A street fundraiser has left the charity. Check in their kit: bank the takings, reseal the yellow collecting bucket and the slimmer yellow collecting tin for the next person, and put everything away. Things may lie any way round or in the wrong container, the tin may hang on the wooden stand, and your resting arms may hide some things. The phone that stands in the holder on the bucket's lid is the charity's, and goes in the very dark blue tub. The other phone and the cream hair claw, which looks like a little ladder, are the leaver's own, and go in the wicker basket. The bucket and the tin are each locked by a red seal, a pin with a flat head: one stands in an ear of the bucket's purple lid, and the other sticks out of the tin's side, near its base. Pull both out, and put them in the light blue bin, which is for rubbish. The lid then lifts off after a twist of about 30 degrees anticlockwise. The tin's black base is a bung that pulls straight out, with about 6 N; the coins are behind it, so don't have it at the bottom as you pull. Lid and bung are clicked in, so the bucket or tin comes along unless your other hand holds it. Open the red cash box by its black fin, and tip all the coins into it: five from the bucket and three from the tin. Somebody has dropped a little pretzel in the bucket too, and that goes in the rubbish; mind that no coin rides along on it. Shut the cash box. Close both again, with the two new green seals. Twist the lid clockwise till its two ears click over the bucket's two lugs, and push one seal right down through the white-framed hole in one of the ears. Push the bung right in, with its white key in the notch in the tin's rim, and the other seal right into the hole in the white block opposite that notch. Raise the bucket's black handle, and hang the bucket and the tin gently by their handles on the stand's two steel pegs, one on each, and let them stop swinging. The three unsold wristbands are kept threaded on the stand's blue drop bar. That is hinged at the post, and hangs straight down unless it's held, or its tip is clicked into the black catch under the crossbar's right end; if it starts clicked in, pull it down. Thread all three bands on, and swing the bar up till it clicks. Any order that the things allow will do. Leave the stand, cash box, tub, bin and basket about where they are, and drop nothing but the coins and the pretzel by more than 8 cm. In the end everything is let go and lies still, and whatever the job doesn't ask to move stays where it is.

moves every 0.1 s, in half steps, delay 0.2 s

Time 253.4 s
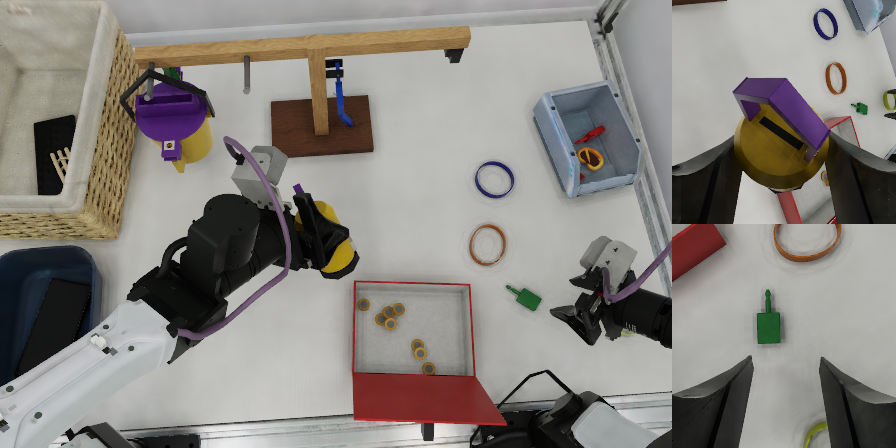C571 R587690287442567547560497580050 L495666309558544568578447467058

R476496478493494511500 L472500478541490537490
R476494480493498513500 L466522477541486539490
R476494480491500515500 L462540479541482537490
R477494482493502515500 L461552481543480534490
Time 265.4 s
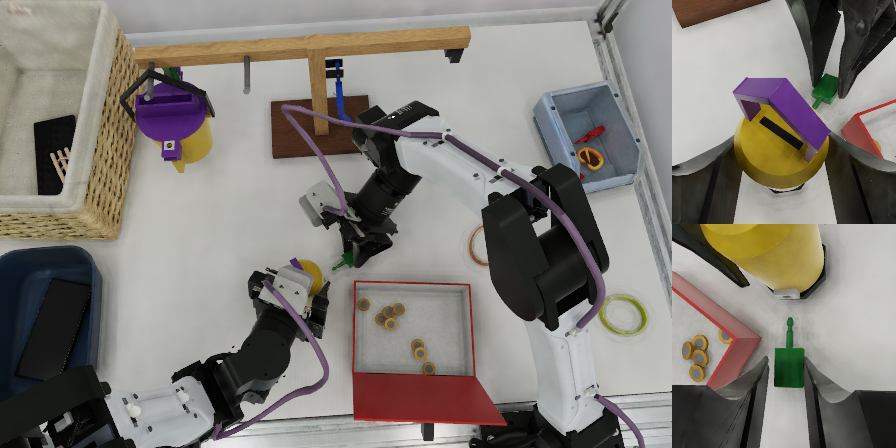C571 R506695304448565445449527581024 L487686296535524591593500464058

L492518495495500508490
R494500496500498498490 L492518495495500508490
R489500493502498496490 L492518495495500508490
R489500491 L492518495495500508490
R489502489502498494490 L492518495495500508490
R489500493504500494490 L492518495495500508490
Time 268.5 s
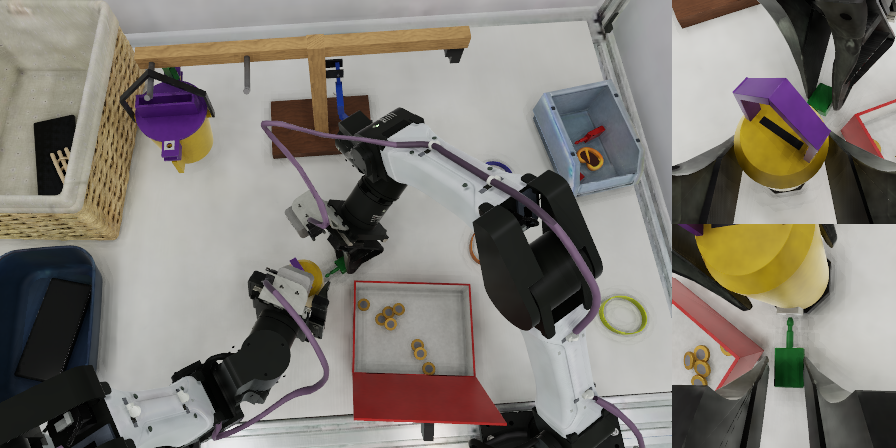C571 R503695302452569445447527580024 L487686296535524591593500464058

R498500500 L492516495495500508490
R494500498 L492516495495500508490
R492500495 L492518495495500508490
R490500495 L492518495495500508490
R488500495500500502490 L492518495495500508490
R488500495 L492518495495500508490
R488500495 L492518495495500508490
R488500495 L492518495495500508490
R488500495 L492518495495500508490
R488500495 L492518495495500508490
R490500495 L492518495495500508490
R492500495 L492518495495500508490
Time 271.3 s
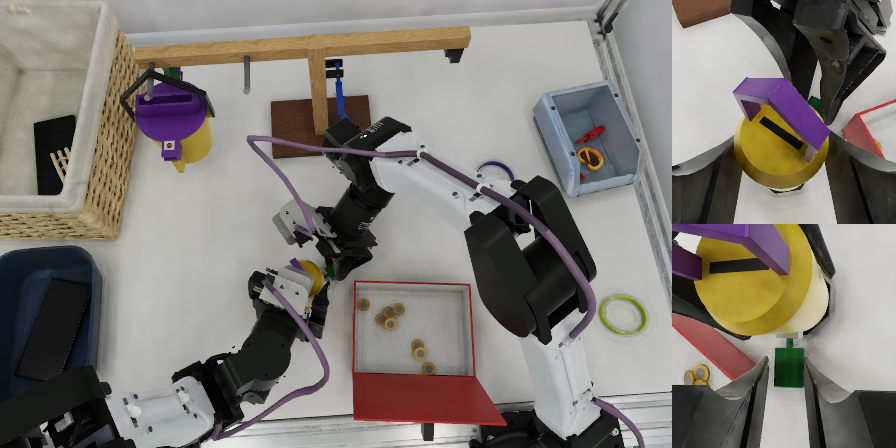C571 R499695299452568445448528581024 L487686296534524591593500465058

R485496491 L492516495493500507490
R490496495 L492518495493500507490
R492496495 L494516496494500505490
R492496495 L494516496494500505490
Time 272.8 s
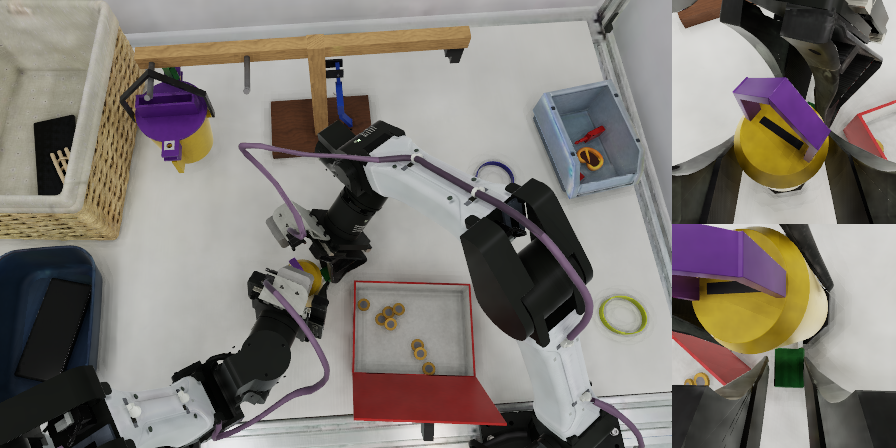C571 R497695298452568445448528581030 L487686296534524591594501465058

R558462557 L494518496494502505490
R569456568 L494516496494502505490
R578462550502518496500 L494516496494502505490
R580470529502532494500 L494516496494502505490
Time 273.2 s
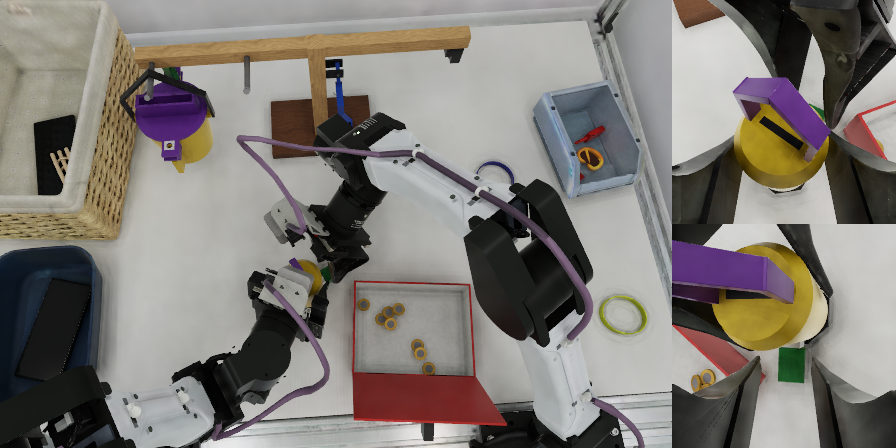C571 R497690300451568445447527580037 L487686296534524591594501465058

R579476510505544492500 L496510498496500504490
R569470514509552493500 L500502500498498500490
R560472527512558495500 L498472504498496500490
R557480535510560495500 L495442508498494500490
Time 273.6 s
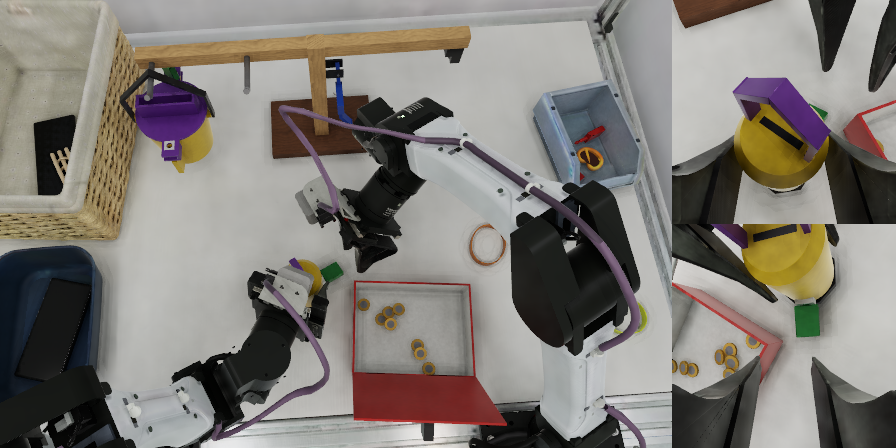C571 R507684301445568451458529586037 L487686296534524591594501465058

R547500538508548495500 L495444508498494500490
R549500538507548493500 L493436534500480496490
R553500536509552491500 L501422564507466487490
R564496531509558489500 L497412586509454483490
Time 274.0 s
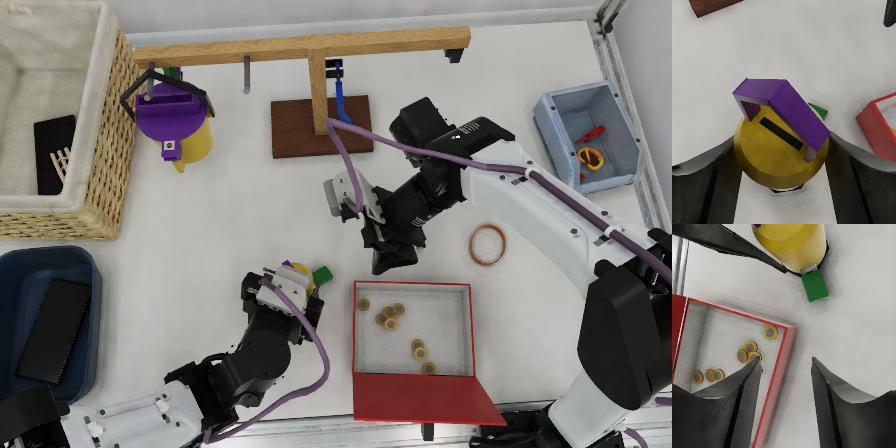C571 R513677299435569467479525595037 L483685295530530591594507467058

R569488536511564489500 L492402600514446477490
R569484544515566489500 L494396602516444473490
R571490544513568487500 L494394602518444471490
R573494542511568487500 L492394602520444472490
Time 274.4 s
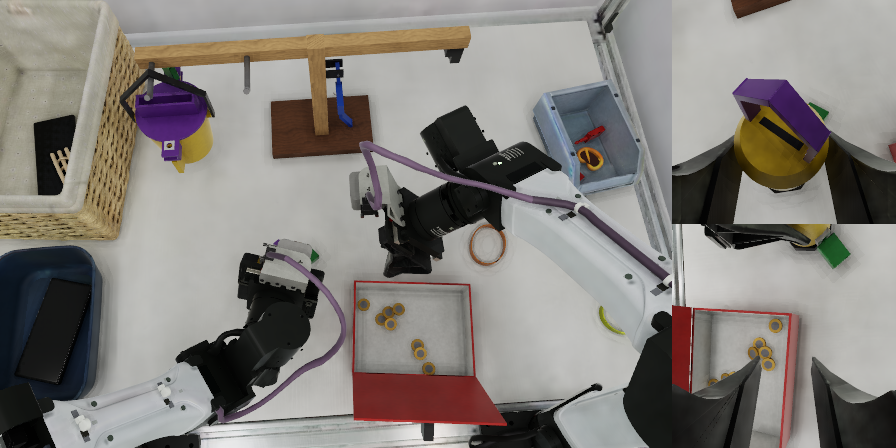C571 R518673298430569483500523597037 L479682303510534594598514485058

R573494544509570485500 L488394601522444472490
R575492544509572487500 L486396599522444472490
R575492544509572487500 L484396599524442474490
R579492542509572487500 L484396597524442474490
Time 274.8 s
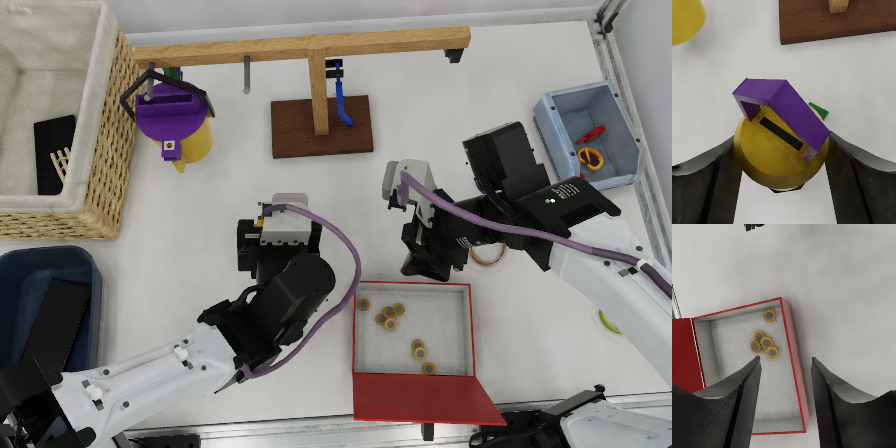C571 R525668297429571504525520595037 L475676314486532593598516510058

R579492544509574487500 L482398597524442476490
R581492545509574487500 L477402592524442478490
R583492543509576487500 L473404590524440480490
R585490543509576487500 L469404588526440482490
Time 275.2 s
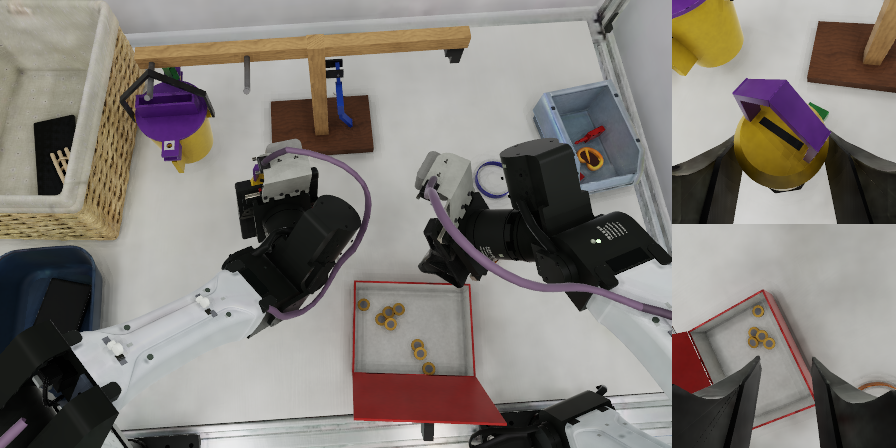C571 R532663297434571525550516585037 L472669326463531588593515534058

R585490543509576487500 L465406585525440484490
R587488543509578487500 L471420558525454484490
R589492539507578485500 L475434532523470486490
R593492538505580484500 L481444511521482488490
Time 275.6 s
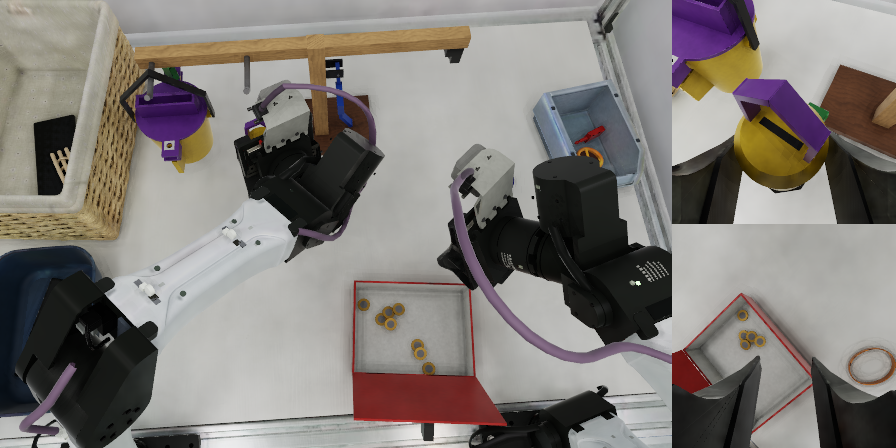C571 R538658297444570544571513570037 L469663338442529576581513557058

R594494534503580484500 L493440511523488488490
R596490532503580486500 L500436520527490484490
R596484532505580486500 L504434526532492482490
R578484530507562487500 L506438527529494484490
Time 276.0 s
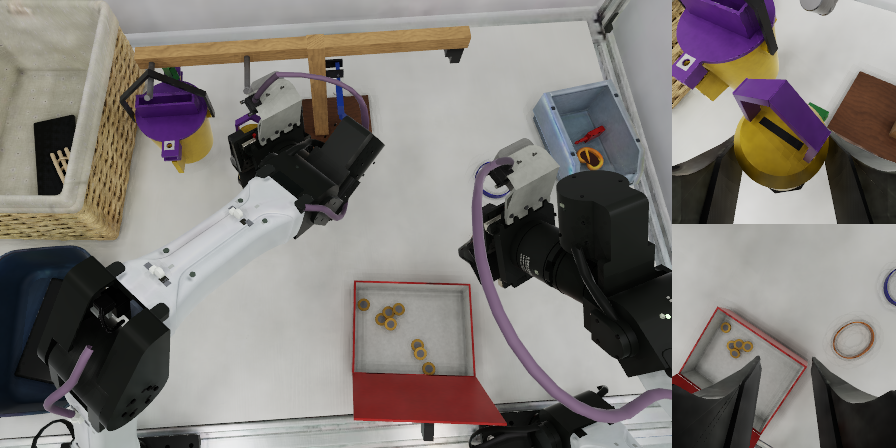C571 R544654297457569558585511551037 L466664338437530571577517562058

R574478532509560487500 L502452520523496488490
R570474532511556487500 L503460514517496489490
R568472532511554487500 L501466508513498491490
R560476531511546489500 L502474502506500495490
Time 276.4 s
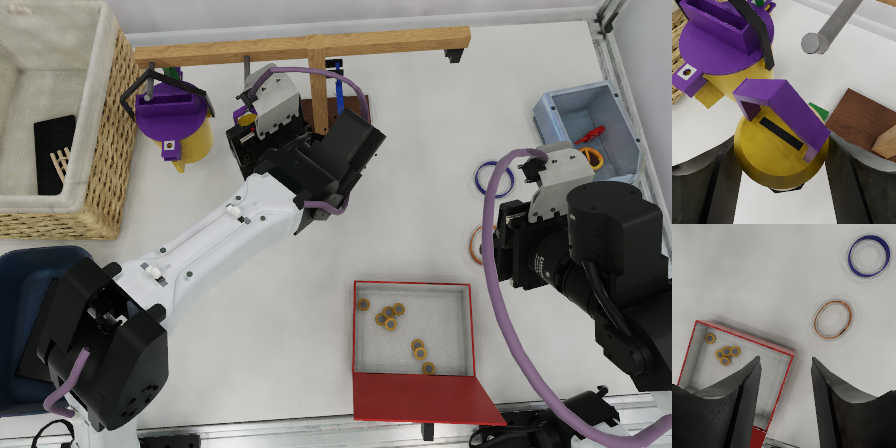C571 R551653297475571566596509526037 L466659340435526572576508565058

R556476531511542489500 L500486498
R554478530509540489500 L498496496
R554476530509540487500 L500504498
R552476530511538487500 L500508498
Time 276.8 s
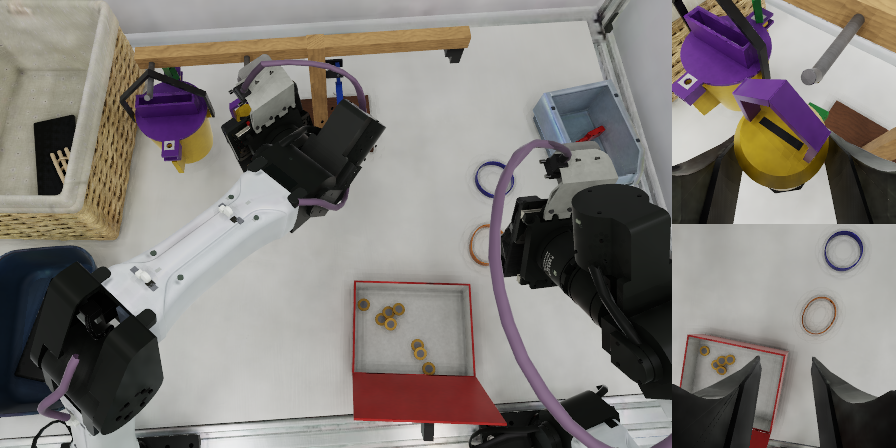C571 R555651297485570570599508513037 L467655341436525572575502566058

R552478528511538487500 L500510498
R552480528509538487500 L500510498
R548480528509534487500 L500510498
R544480530509528489500 L500510498
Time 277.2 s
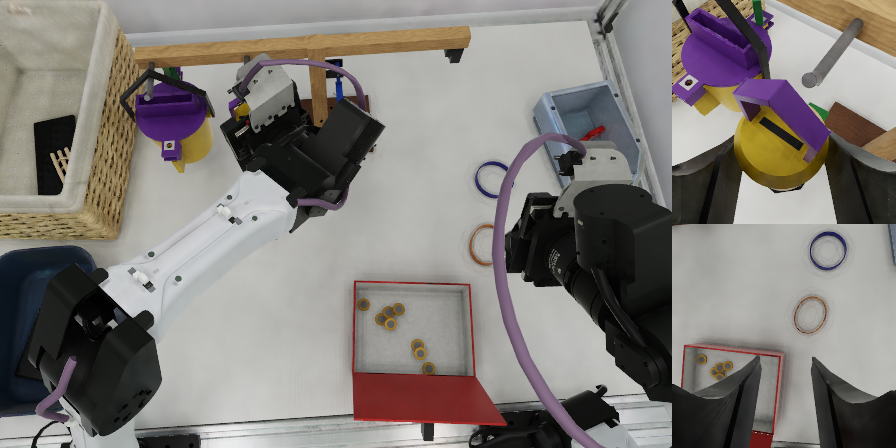C571 R557650298491570571600508504037 L467655341436525573575501566058

R540486529509524489500 L500508498
R538488527507522489500 L500508498
R536488529507522487500 L500508498
R538488529509520487500 L500508498
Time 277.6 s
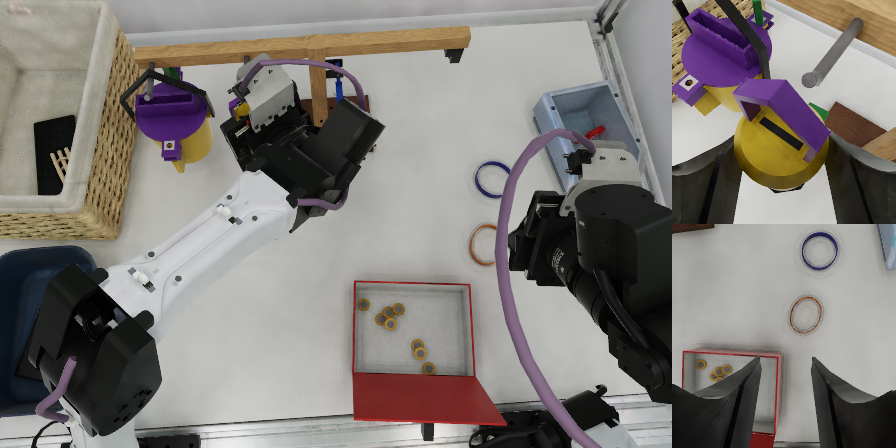C571 R558649298495569572600508500037 L467655341436525573575501566058

R534486527509518489500 L500508498
R528490520507516491500 L500508498
R521492518507510493500 L500508498
R511492513506506495500 L500508498
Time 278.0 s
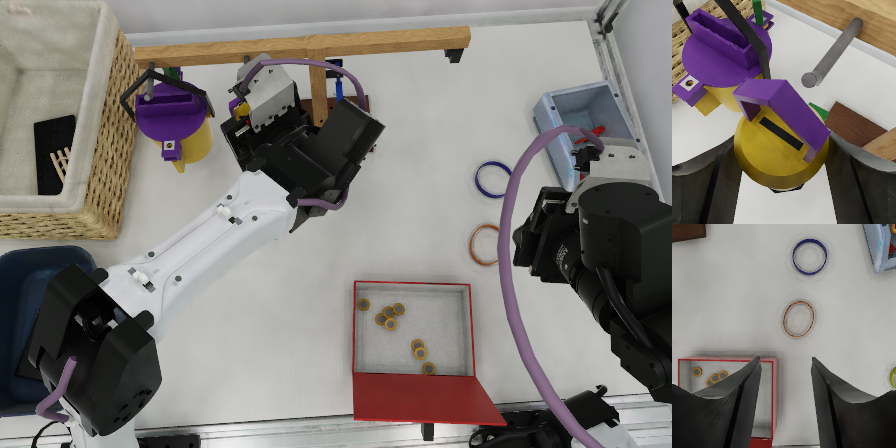C571 R561647299500568573600505496037 L467655341436525573575502566058

R505494508 L500508498
R502496502 L500508498
R498500500 L500508498
R498502498 L500508498
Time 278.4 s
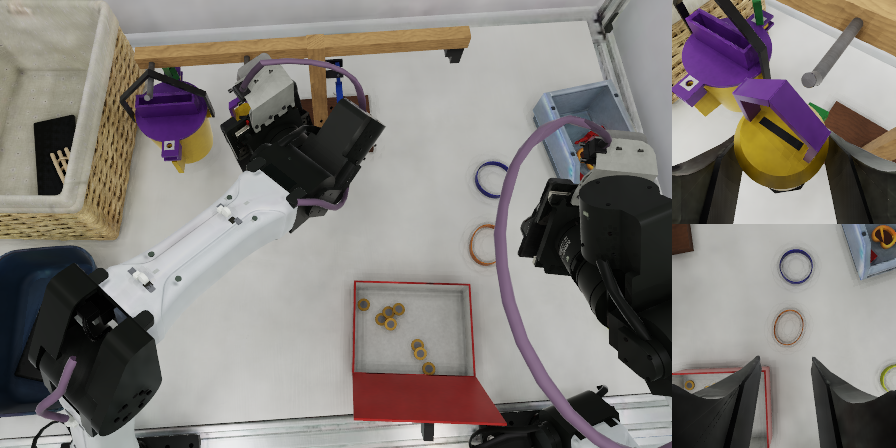C571 R563647301505566575600503491037 L467655341436525573575502566058

R498504498 L500506498
R498504498 L502504500
R496504498
R498504498
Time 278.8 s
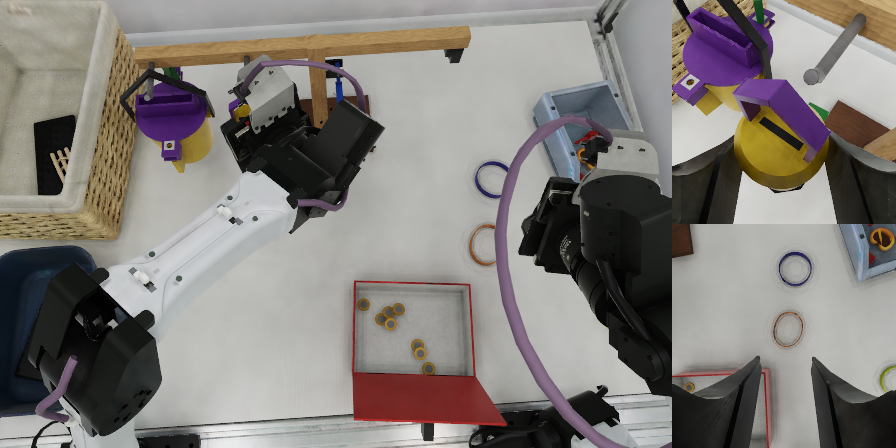C571 R563646301505566575600502491037 L466655341436525572575503566058

R498504498
R498504498
R498504498
R498504498
R500504498
R500504498
R498504498
R498504498 L499498514
R498504498 L498498528
R500504498 L499498540502500498490
R500504498 L500496552
R500504498 L504494554504500494490
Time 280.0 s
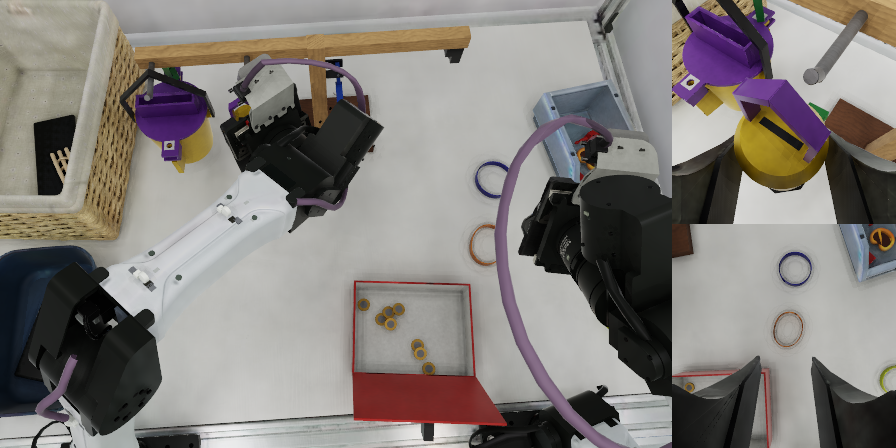C571 R563646301505566575600502491037 L466656341436526572575505566058

R500504498 L506490555504502494490
R500504498 L506488555505502492490
R500504498 L506490555504502494490
L507502543504502494490
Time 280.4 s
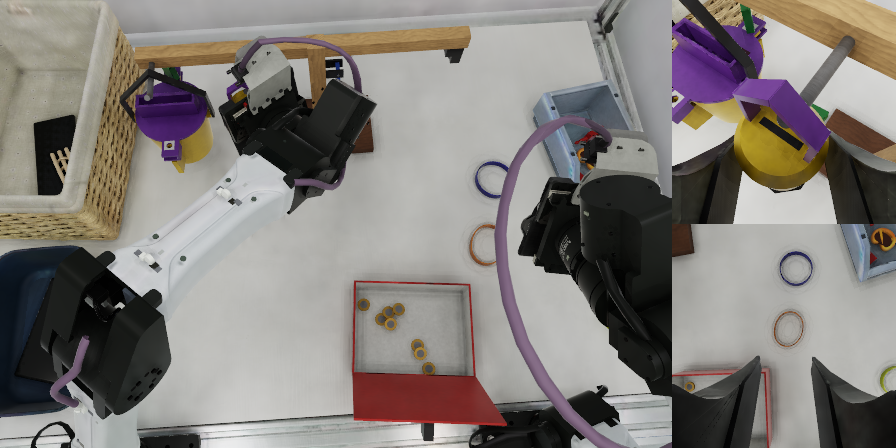C571 R563646301505566575600503491037 L465656348435526572575505566058

L508512529504502496490
L509514517504502496490
L509516513504502496490
L507522511
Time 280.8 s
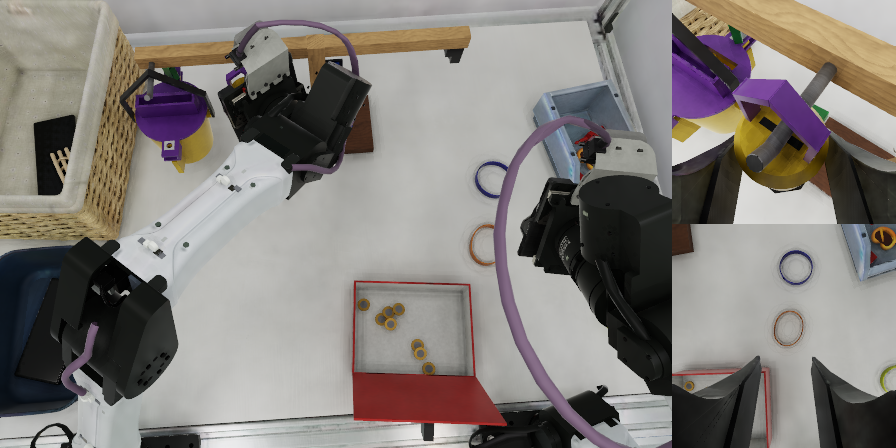C571 R563647301505566575600502491037 L465656352436527572575504566058

L505528508
L504530506
L504532506
L504532506
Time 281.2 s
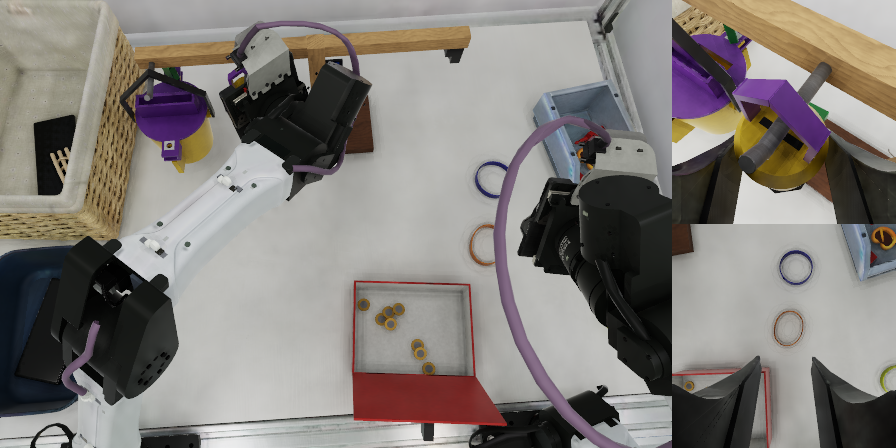C571 R563647301505566575600502491037 L465657353436526572575502566058

L504528506
L504524506
L505518506
L504516506
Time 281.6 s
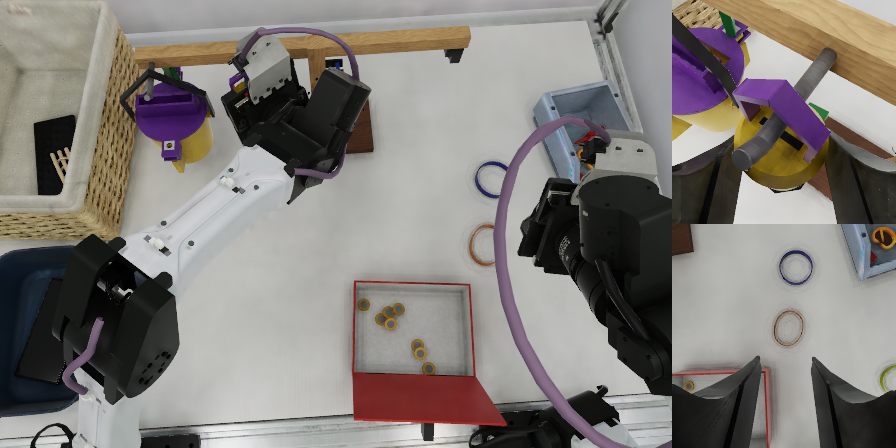C571 R563647301505566575600502491037 L465659353436527572575502566058

L504514506
L504514506
L502510504
L500506502
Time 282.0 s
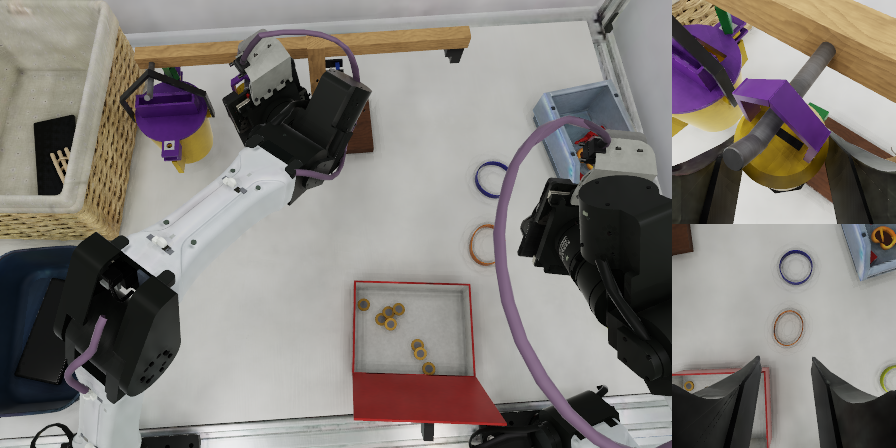C571 R563647301505566575600502491037 L466661354436526573575501566058

L498504500
L498504498
L498504498
L498504498
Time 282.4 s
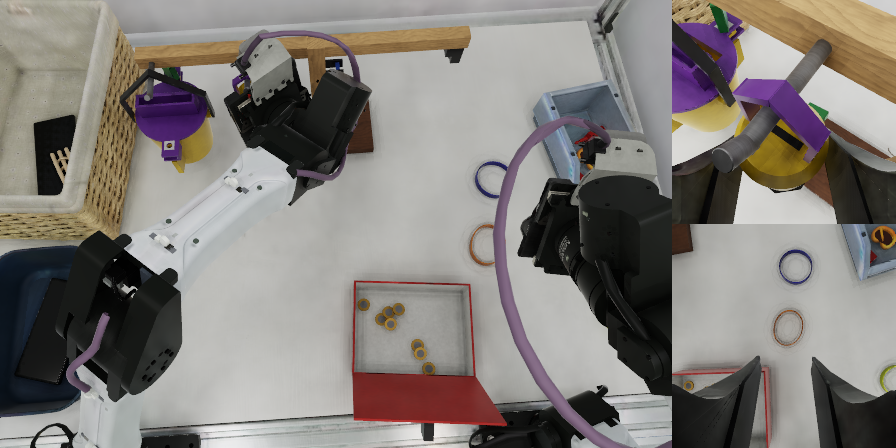C571 R563647301505566575600502491037 L466661354437526573576500566058

L498504498
L498504498
L498504498
L498504498
L498504498
L498504498
L498504498
L498504498
L498504498
L498504498
L498504498
L498504498
L498504498
L500504498
L500502498
L500500500498498498490
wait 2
L500498502500498498524
L500498502500498498524
L500498502502498498523
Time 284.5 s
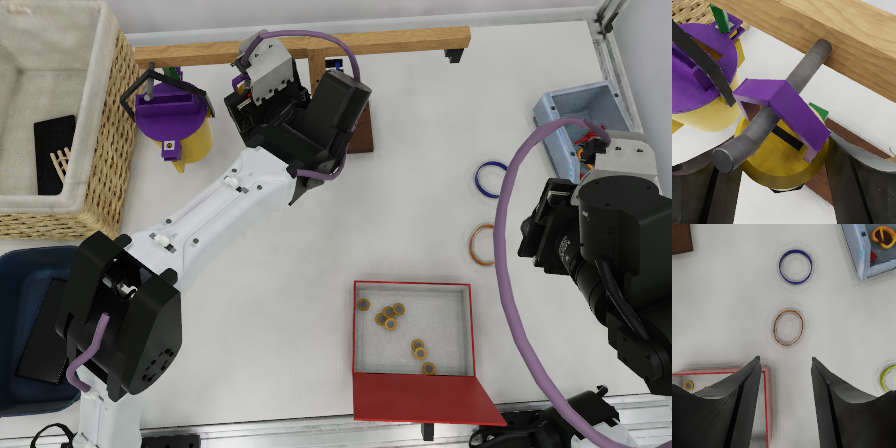C571 R563647301505566575600502491037 L466661354437526573576501565058

L505490506506498495500
L511478509511500493500
L511474509511500493500
L509478507508500495500
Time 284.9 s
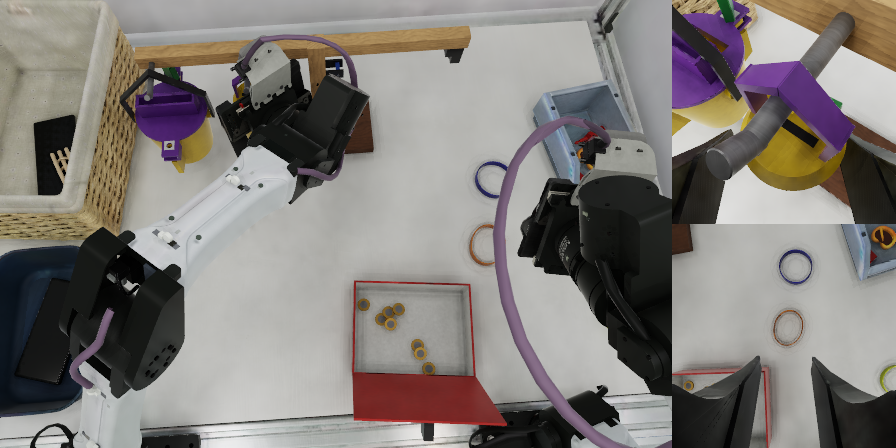C571 R563647301505566575600502491037 L464664353435528571575505566080

L525474486508500497500
L541472463506502498500
L555470440502502502500
L564466423499504508500
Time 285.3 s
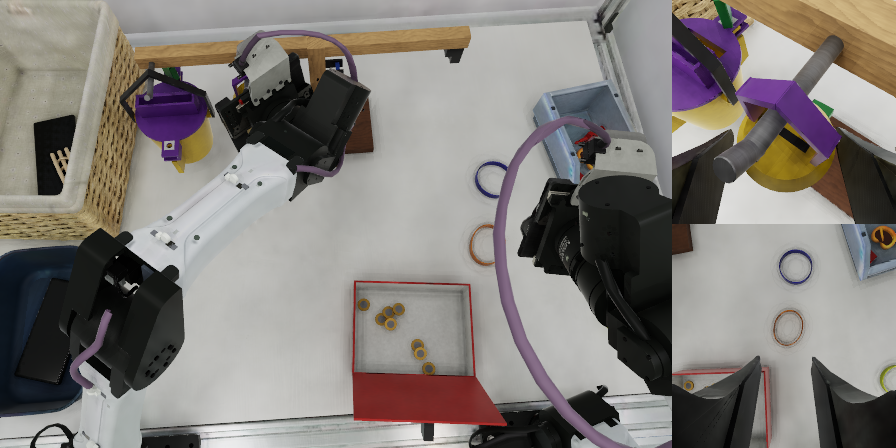C571 R563647301505566575600502491037 L465662354436528571574501567080

L545468435499500510500
L524484456496504528500
L506502476490508543500
L503514488487512557500
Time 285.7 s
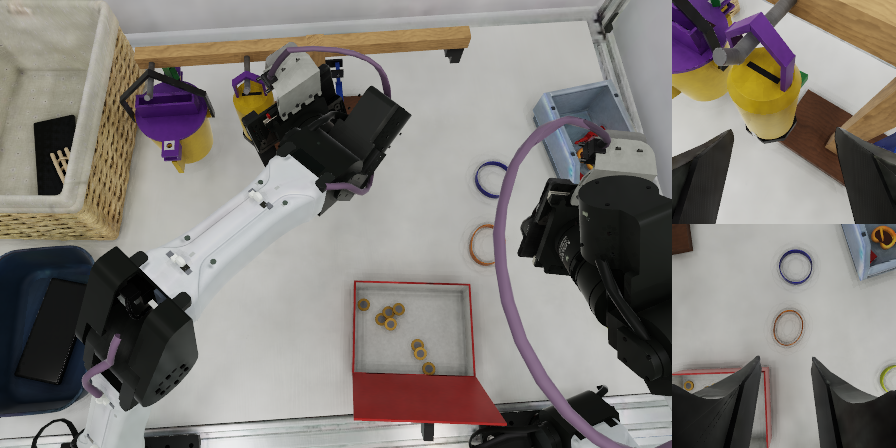C571 R563647301505566575600502491037 L477657346440529575577498563080

L511520491485518563500
L523518492485520565500
L529512492487522565500
L531502494489522563500
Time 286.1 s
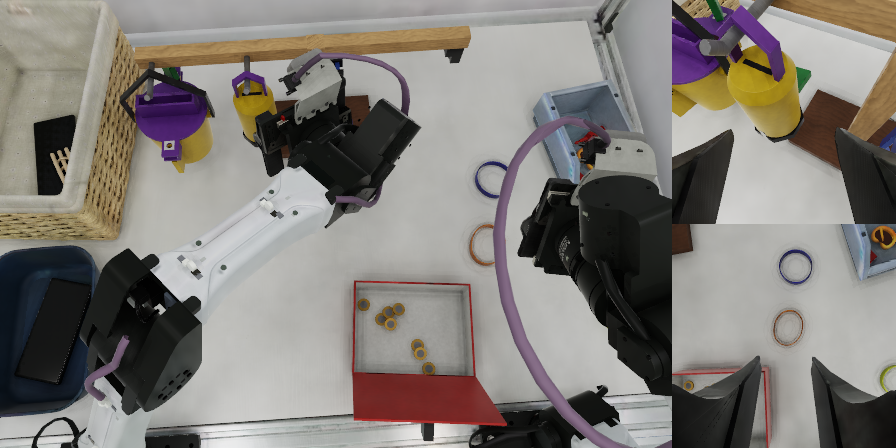C571 R563647301505566575600502491037 L478658345440521577580516558080

L529502494489522561500
L529496494489522559500
L529496494491522559500
R500526502498514502500 L531502492489522559470
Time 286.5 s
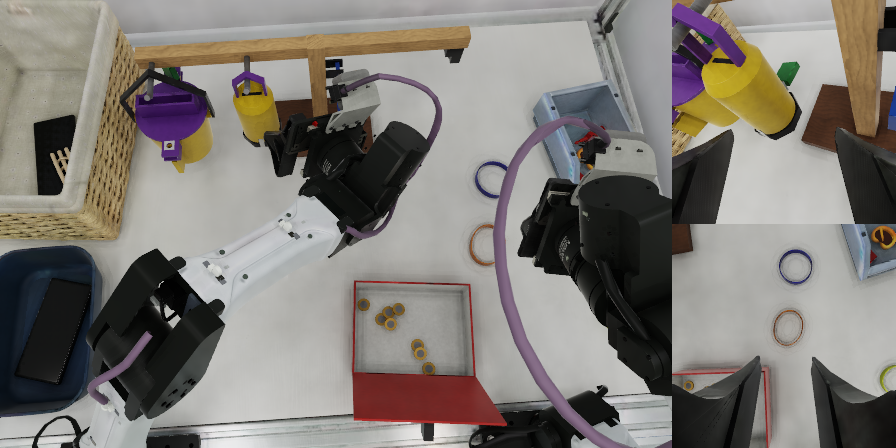C571 R563647301505566575600502491037 L483660345446512583579541545080

R502552504496530502500 L531508490489522561470
R504574506496542502500 L533510491487524559478
R503576512500550504500 L535508491487526559500
R507570519504556504493 L537510493487528557500
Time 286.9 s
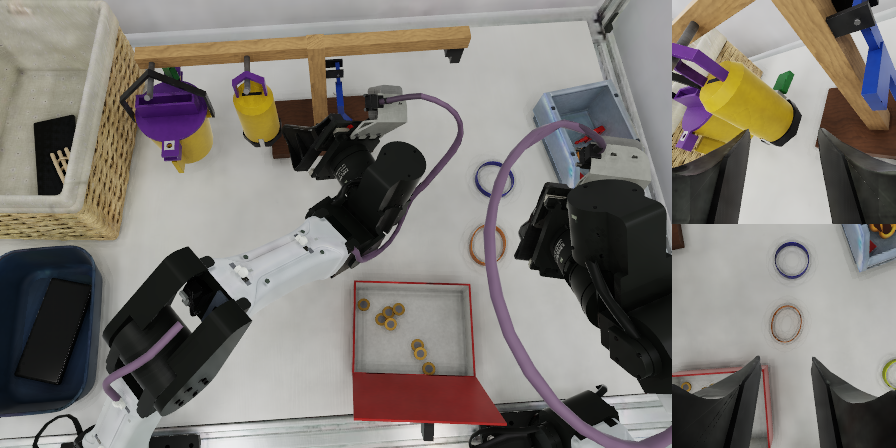C571 R563652300509569572599502486037 L487661345453503588569563536052

R508564521508560505493 L539510493487530557500
R506562523510560505494 L539514495487532559500
R506564521512560505500 L541516495487532559500
R507564519512558503500 L542518499487532559500
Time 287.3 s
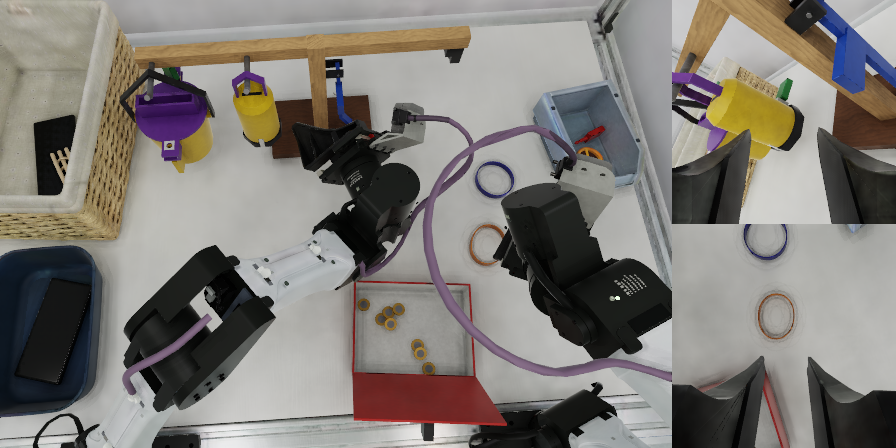C571 R563666301525574563593498464030 L491661345461498592555580525051

R507560517512556503500 L542518499488532555500
R507542515512544501500 L536516497490528545500
R507532513512538501500 L534516497493524542500
R505526510512532499500 L532516497493522536500
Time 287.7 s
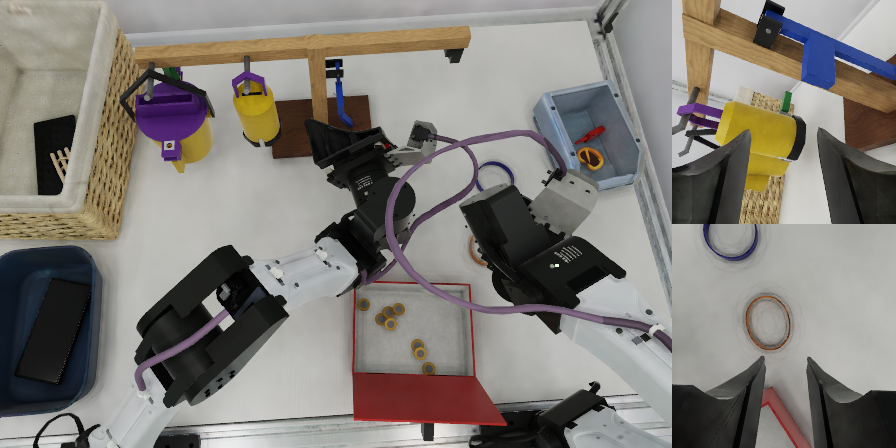C571 R563678303539575553582498442030 L495662346472496596537592515051

R505526508510528499500 L530518496493522532500
R505524506508524497500 L528518496494520528500
R505516506508520497500 L527516494496518524500
R508510505506516495500 L523516494496516520500
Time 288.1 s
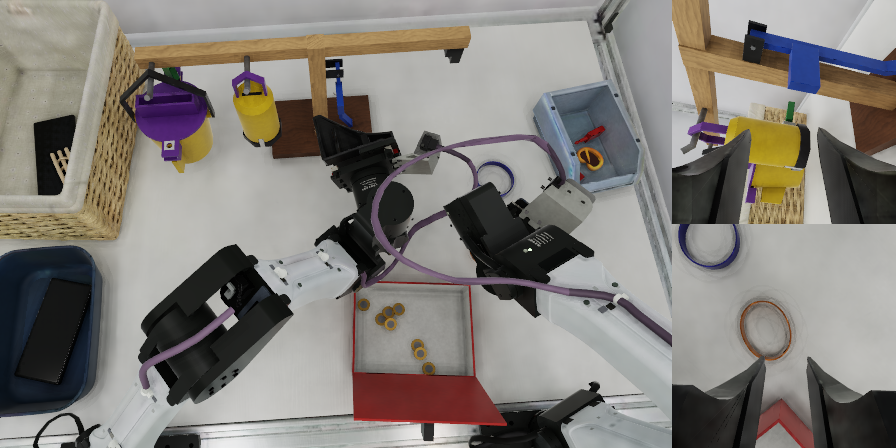C571 R563684304546575548572500431030 L498663347479495598524597510051

R506502504506512495500 L524520496496518524500
R506496504506508495500 L528522498494520530500
R506490504506504495500 L530524498493522534500
R506490504507502493500 L528524498493520532500
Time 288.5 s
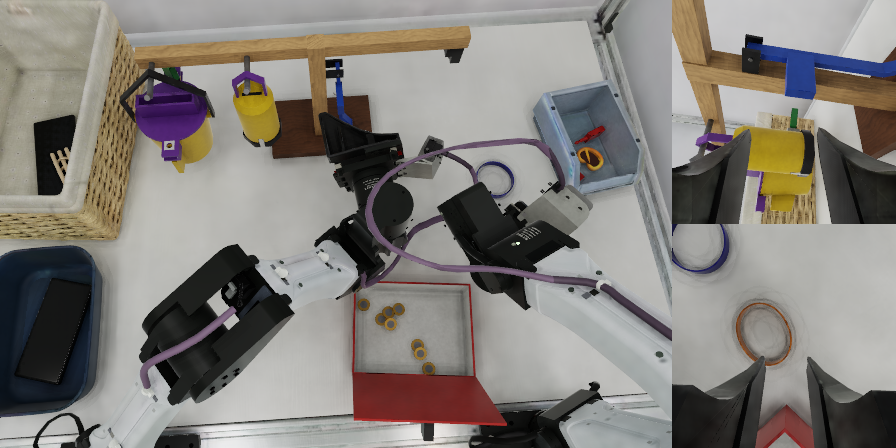C571 R563687304548575545567501426030 L499663348483495598517598507051

R506490504505502492500 L522522496494516526500
R506490502504502494500 L516520495497514518500
R504492502 L513520493497510512500
R504494500 L511520493497510510500
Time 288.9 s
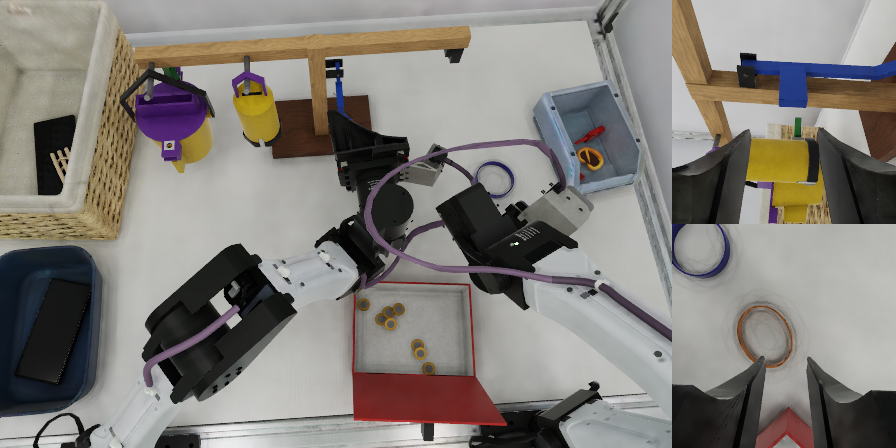C571 R563686305550574546566501425030 L502663349489496599507600505051

R502496500 L511520491497508510500
L509520493497508508500
L509516493498508506500
L508510495500506504500
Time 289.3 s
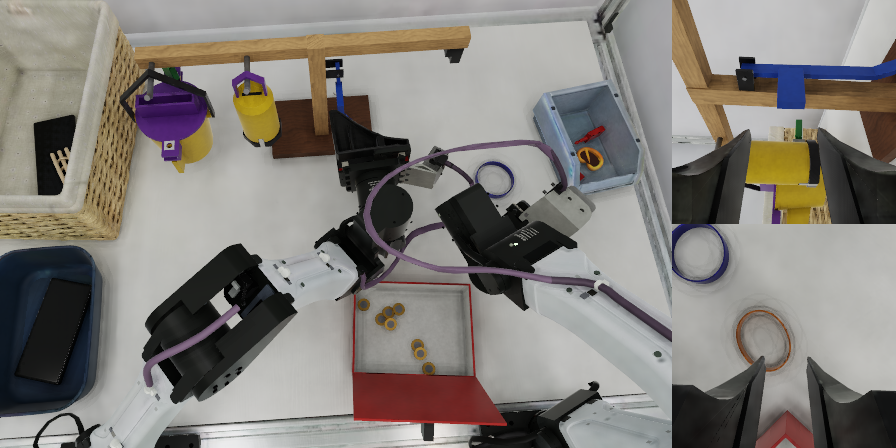C571 R564686305551573546566501425030 L502664349490496599505600504051

L508500495
L506496496
L502496498
hold
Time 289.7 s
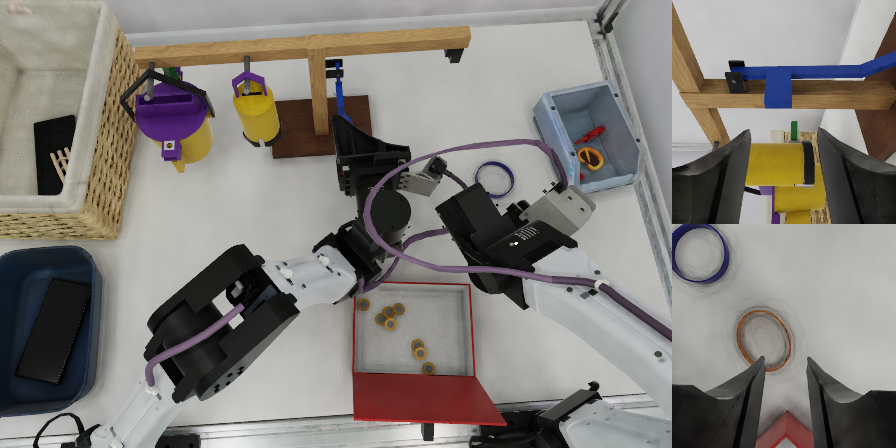C571 R564685305551573546566501425030 L503666348493498600502600502051

hold
hold
hold
hold
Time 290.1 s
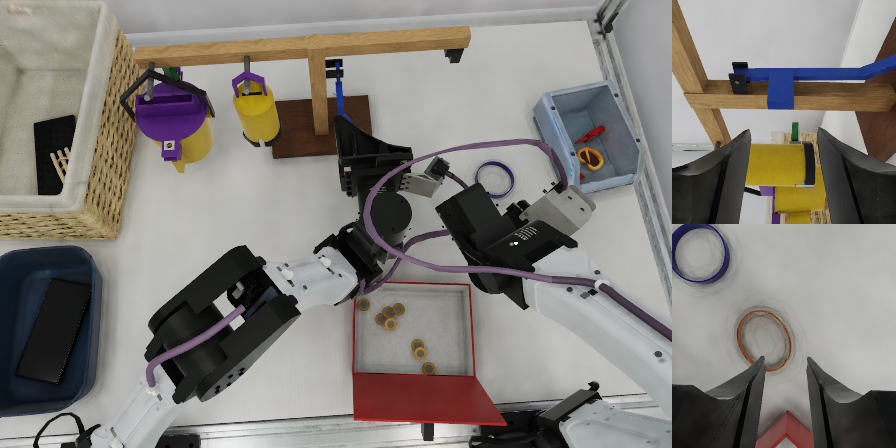C571 R564685305551573546566501425030 L504666348494497600502600503051

R502524502500506500500 L499498518
R506542504500514500500 L498498530
R509556507500518500500 L501496540
R511558507502520500500 L500492544500500498500
R513540507504516500500 L497490540
R514534503506512500500 L495490538
R518534501504508500500 L497492538
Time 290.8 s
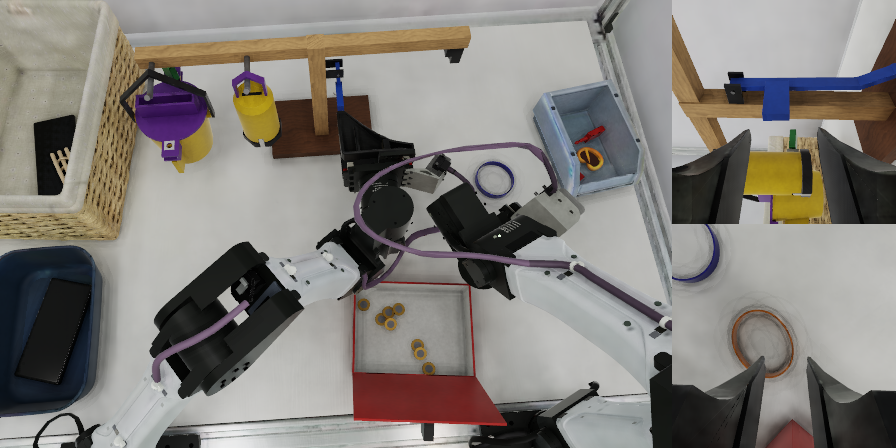C571 R563692306554573542562499422030 L505667351495497600502600503051

R518536497502508498500 L499492536
R518534497500506498500 L495492536
R516532497 L493492534
R518532495 L495492534
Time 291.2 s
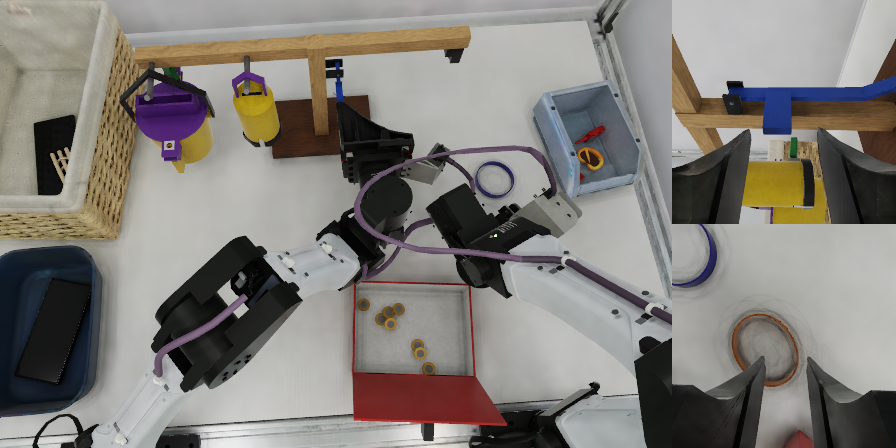C571 R563695307554573542560501420030 L504667354495497600502600503051

R519530493 L496492530
R519528493 L496492528
R517524493 L496492526
R517520493 L496490524
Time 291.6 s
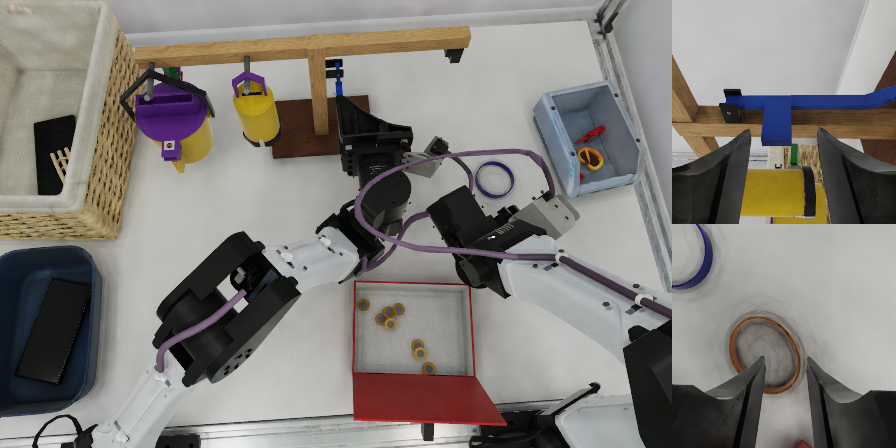C571 R564697308554573542560502420030 L504667357495497600502600503051

R517518491 L494490520
R517516489496502496500 L495492518
R517516487496502496500 L495492516
R517516487496502496500 L495492516
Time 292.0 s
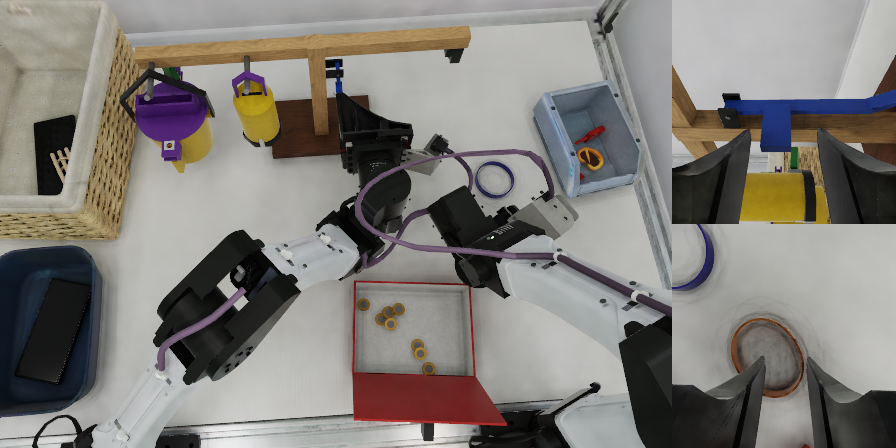C571 R563698308553573543559504420030 L504667358495497600502600503051

R515514489496502496500 L495492514
R510508495 L495496510
R504502500
hold
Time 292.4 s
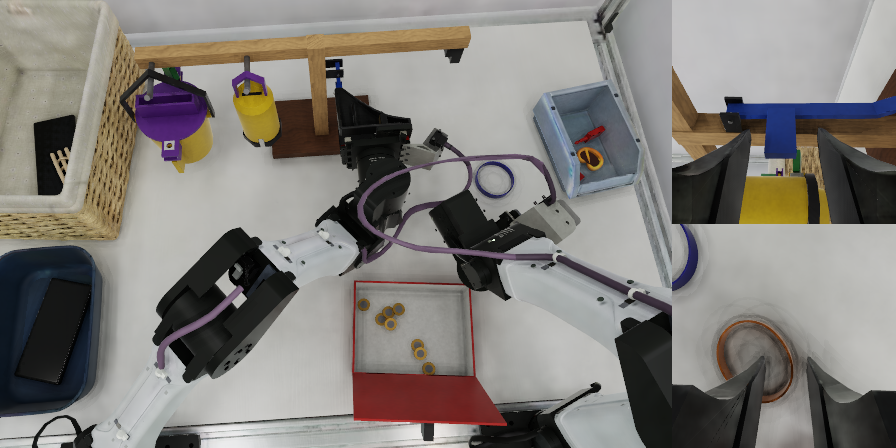C571 R565700307555573541558502419030 L504666360494497600502600503051

hold
hold
L502498498
L502496498
